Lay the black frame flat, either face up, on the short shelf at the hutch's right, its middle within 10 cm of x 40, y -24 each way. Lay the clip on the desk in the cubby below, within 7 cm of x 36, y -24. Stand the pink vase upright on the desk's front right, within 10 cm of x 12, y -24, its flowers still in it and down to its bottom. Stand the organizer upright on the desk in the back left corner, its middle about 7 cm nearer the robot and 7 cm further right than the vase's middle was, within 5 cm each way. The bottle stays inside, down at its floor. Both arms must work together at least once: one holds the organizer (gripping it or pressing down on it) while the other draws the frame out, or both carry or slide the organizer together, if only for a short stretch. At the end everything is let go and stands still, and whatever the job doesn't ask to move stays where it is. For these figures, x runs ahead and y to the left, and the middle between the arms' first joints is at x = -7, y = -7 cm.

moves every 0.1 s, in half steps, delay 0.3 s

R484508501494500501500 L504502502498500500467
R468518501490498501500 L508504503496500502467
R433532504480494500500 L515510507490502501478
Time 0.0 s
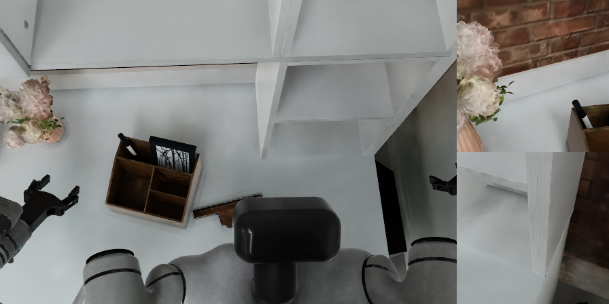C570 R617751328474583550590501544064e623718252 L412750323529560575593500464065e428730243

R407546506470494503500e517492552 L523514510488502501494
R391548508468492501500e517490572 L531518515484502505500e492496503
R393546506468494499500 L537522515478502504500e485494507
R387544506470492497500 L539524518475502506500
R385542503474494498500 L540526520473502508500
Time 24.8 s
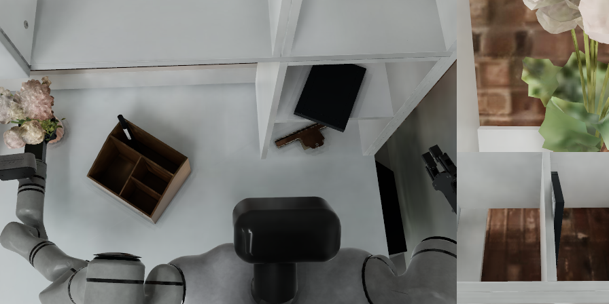C570 R604737335460500591499400500038e600720226 L383778376488520597599501512048e430735269

hold
hold
hold
hold
hold
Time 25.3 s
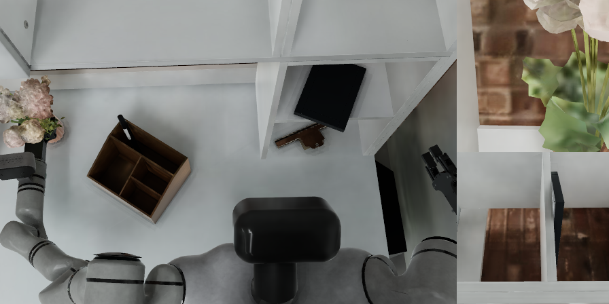C570 R604737335460500591499400500038e600720226 L383778376488520597599500512048e430735269

L507486493500504500490
L513472489500506500490
L530438481502512502490
L547412474502518502490
L561408467502520502490
L567412466500520504490
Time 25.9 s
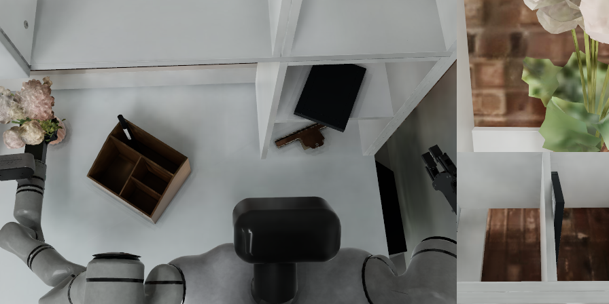C570 R604737335460500591499400500038e600720226 L387773374493521598600499507048e430735263

L579418467500520504490
L585424468502522504490
L593434466502522502490
L600440465500524500490
L606450466500524500490
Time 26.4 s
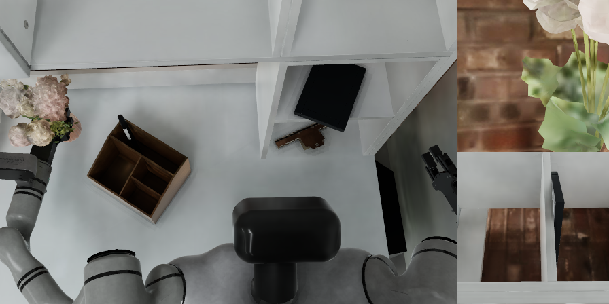C570 R604737335460500591499400500038e600720226 L404753367510521597600500490048e431733247

L608458466502524502490
L614468464502526500490
L616474464500526498490
L618482467500526498490e529506487
L620488467502526500490e533510491
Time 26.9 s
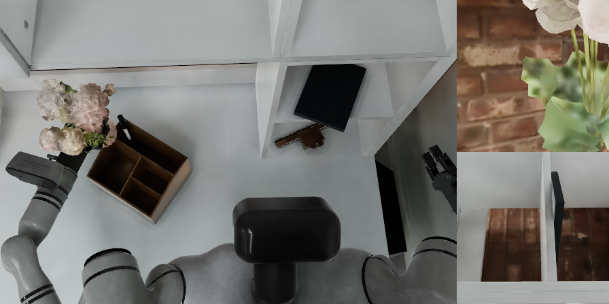C570 R604737335460500591499400500038e600720226 L431741358530521593595501469048e433729236

L620498467502526498490
L620502467500526498490
L618508467500524498490
L618512467502526498490
L615518468502526498490
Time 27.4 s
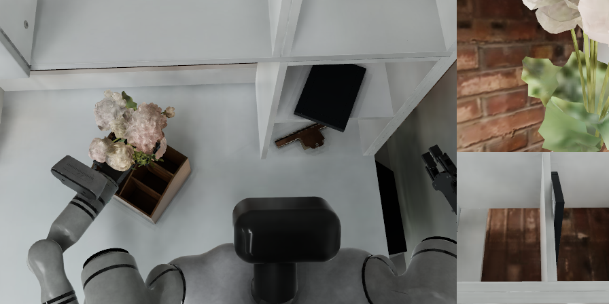C570 R604737335460500591499400500038e600720226 L464741349553522582584500446048e440731233

L615518468502524498490
L615520468500524498490e504502500
L613524468500524498490e491500505
L607530470502526500490
L609532470500526498490
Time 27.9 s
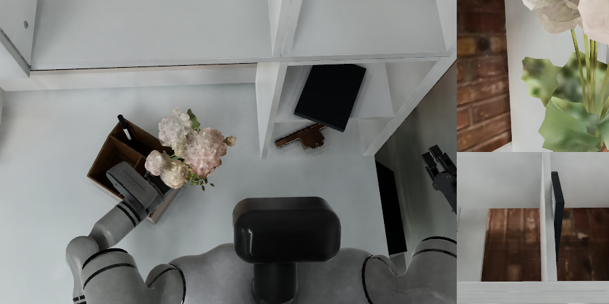C570 R604737335460500591499400500038e600720226 L494747340570521568570500428048e447733233

L611528472500524496490
L611528470502524496490e495514532
L609532472502524498490e488516541
L605538470502526498490
L603542473502526498490
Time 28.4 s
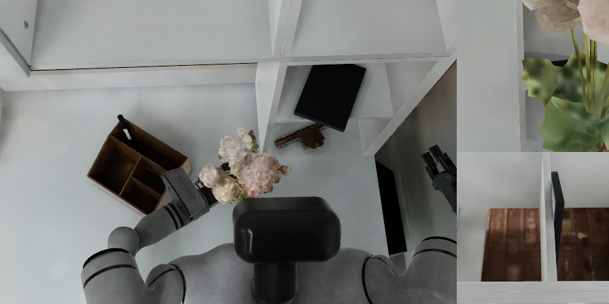C570 R604737335460500591499400500038e600720226 L519757333582522553554500416048e448735237

L605540474500528496490e511522573
L588540480500526496490e503518579
L570542486500524496490
L541528496500514496490
L522512500500506496490
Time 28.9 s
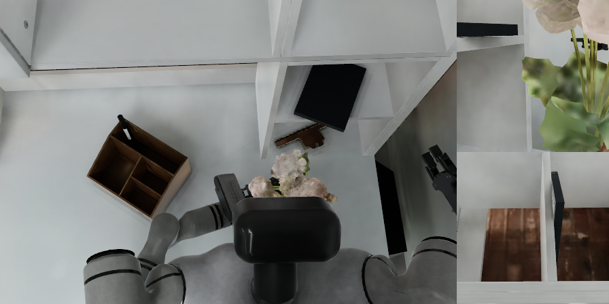C570 R604737335460500591499400500038e600720226 L545771325592522532533501406048e450740250

L508504503e484500525
L504506500e474498524
L496506502
L496506504
L494506501
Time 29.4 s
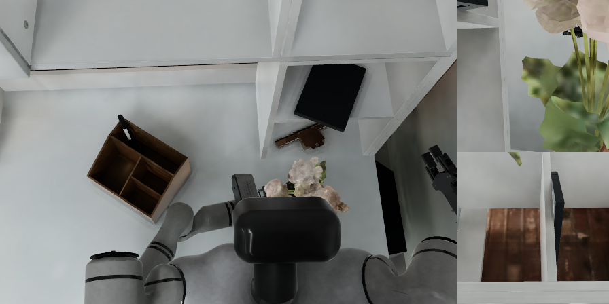C570 R604737335460500591499400500038e600720226 L553778323595520524524500403048e451742260

L494506501
L494506501
L494506501
L496506502
L496506502
L496506502500500502516
L496506502500500502516
L496504502500500502515
L502492502
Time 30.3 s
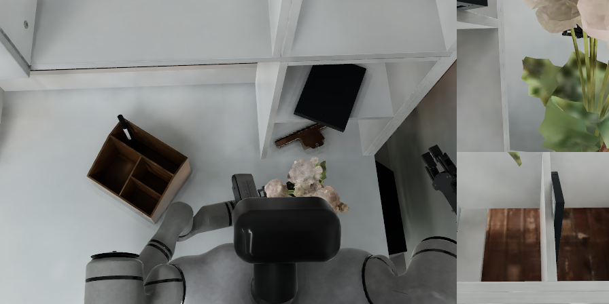C570 R604737335460500591499400500038e600720226 L553778323595520524524500403049e449742262

L502494500
L502496500
hold
L494496497
L488498497
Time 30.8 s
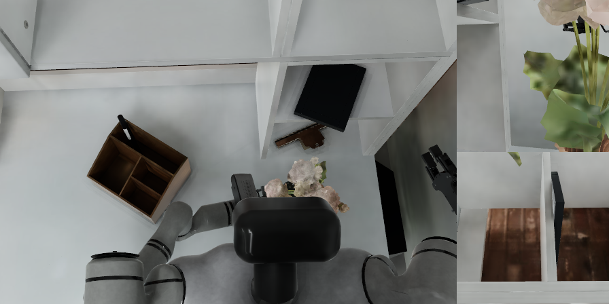C570 R604737335460500591499400500038e600720226 L552779323595521524524501403063e448741261

L461502492
L439502488e447486487
L413500488495494506500e424476473
L399498489493488511500
L382492499490482517500
L373488506488478519500
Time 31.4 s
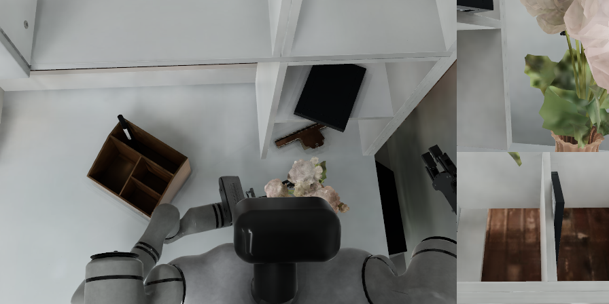C570 R604737335460500591499400500038e600720226 L544777322595521524524500403063e442739259

L368484516490476521500
L368482520490474521500
L368478520492474521500
L368478516490474521500
L368482516490476521500e459428460
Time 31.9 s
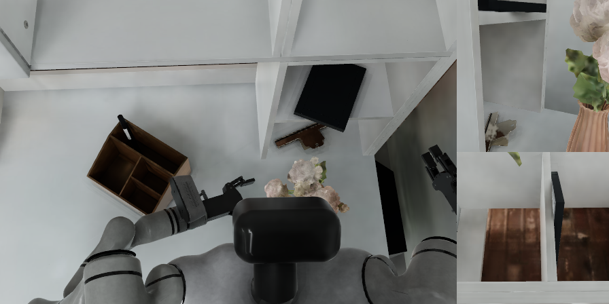C570 R604737335460500591499400500038e600720226 L515772324586535537542495409063e422727248

L366482516490476521500e469430463
L370488514488474521500
L370492514486474521500
L368504518486474523500
L370512520486474521500e482450498
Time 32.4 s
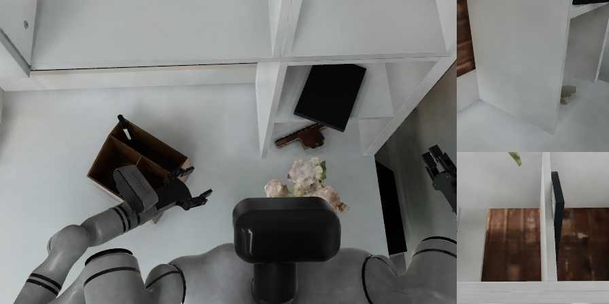C570 R604737335460500591499400500038e600720226 L478765330566554553564496424063e409707239

L375524523484474521500e485468507
L386532522484476519500
L420524519491486515500
L451516514493490509500
L479508506497496506500
